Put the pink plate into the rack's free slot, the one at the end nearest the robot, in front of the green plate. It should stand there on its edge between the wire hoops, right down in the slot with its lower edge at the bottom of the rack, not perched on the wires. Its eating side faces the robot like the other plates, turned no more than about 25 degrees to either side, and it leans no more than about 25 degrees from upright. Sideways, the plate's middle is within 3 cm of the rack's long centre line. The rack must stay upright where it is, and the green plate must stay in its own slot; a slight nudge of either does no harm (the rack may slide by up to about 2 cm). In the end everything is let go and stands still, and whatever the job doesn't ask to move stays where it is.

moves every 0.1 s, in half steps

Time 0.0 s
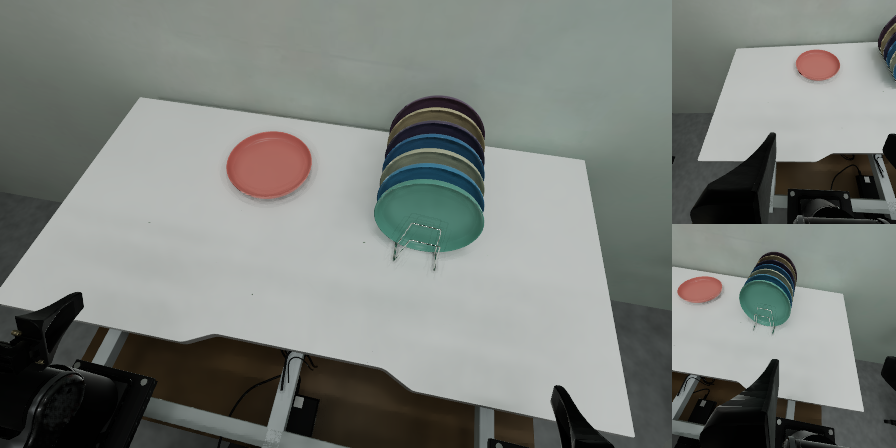C560 R562585256509558581599491496100 L419588282513562578598505480100

L509512525495498497492
L518524552490494492492
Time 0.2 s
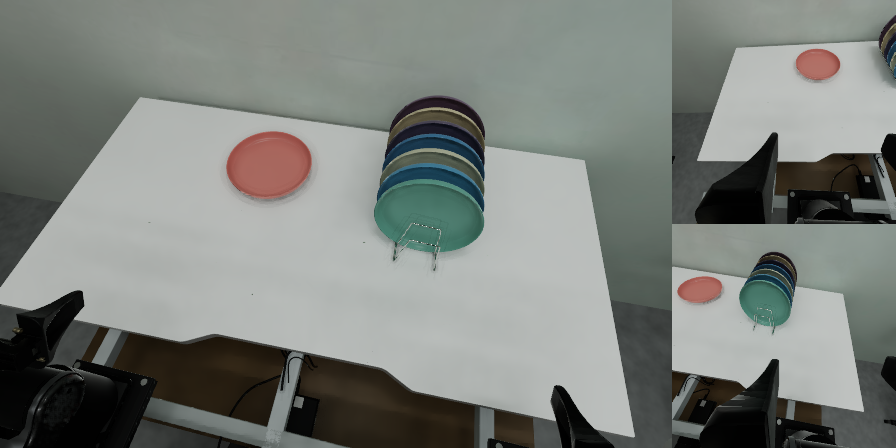C560 R562585256509558581599491496100 L419589284512563577598505480095

L526532572486492488500
L523524559490494490500
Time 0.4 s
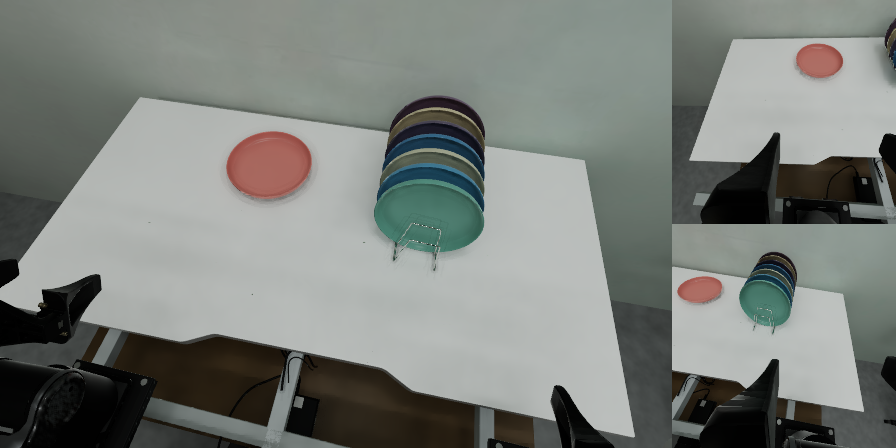C560 R562585256509558581599491496100 L421592289512566574598502482093

L524524561492494487491
L525528567490494488491
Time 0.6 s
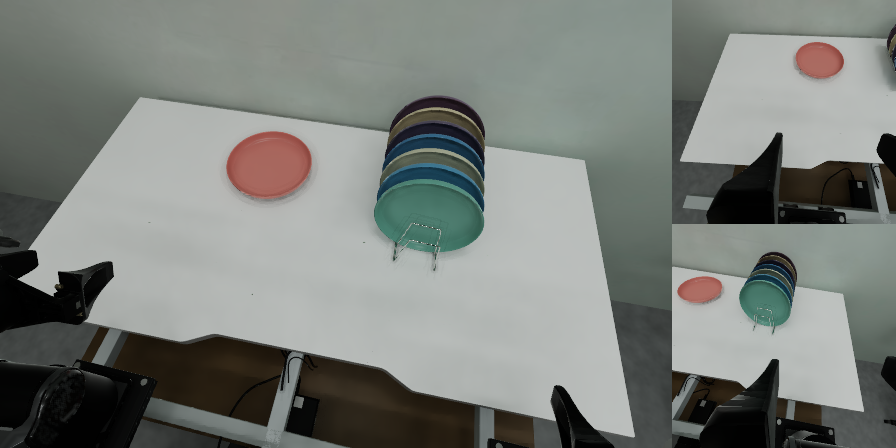C560 R562585256509558581599491496100 L423594294513568572599498484086

L525532577487496484495
L521520555492494491500
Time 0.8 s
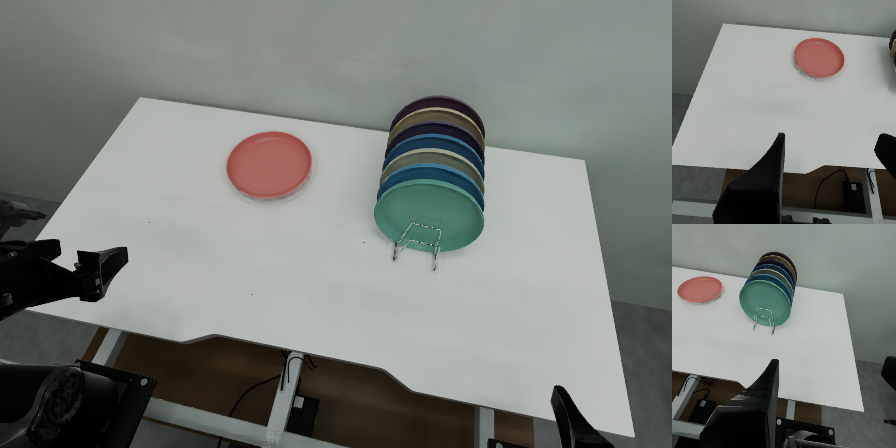C560 R562585256509558581599491496100 L424597299515571569599494485084

L515510536497494494500
L516518544493490493490
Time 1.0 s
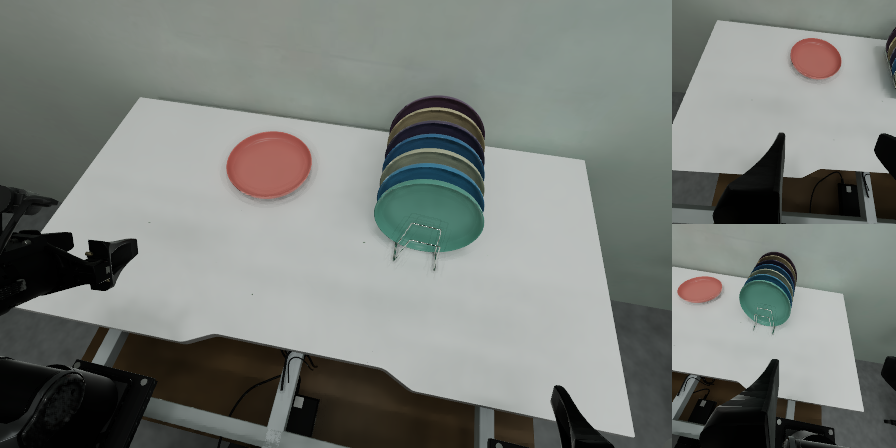C560 R562585256509558581599491496100 L426598301516571568599492485084

L516530562488488492490
L520536576486488488495
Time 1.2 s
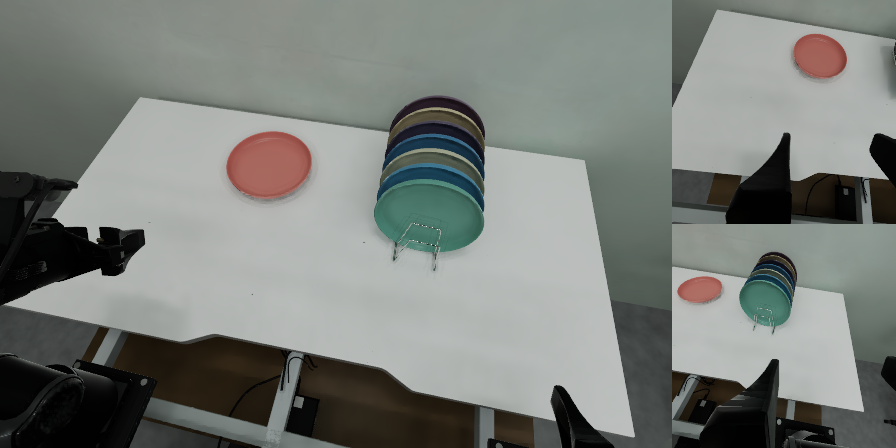C560 R562585256509558581599491496100 L427601307515575565599489490075

L517526560492494491500
L518524562492492487490
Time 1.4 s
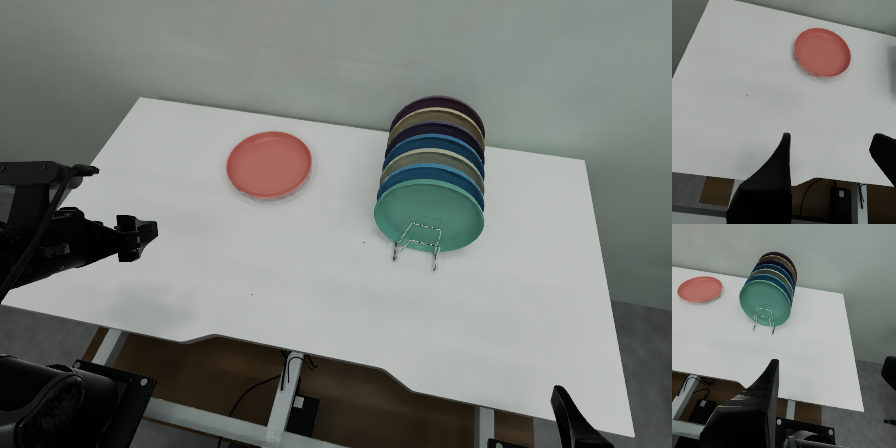C560 R562585256509558581599491496100 L428605311515577562599487492072

L517524570489492486490
L519528582487490486495
